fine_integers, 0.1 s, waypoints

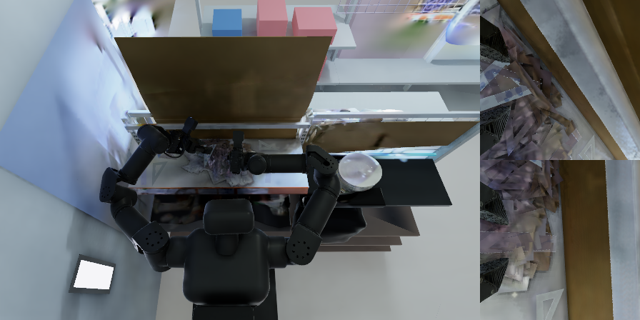R 502 -38 62, 60 -4 -80, -7 -100 -1, 45. L 558 123 52, 38 -53 -76, -68 -71 15, 58. Camera -134 -42 1161, 48 0 -88, 0 -100 0
50228,-3788,6224,29617,-1107,9891,4483,55778,12332,5185,24710,-9108,8038,5843

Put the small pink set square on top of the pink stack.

50228,-3788,5824,29554,-967,10133,4411,55977,12131,4385,24665,-9088,8179,5851
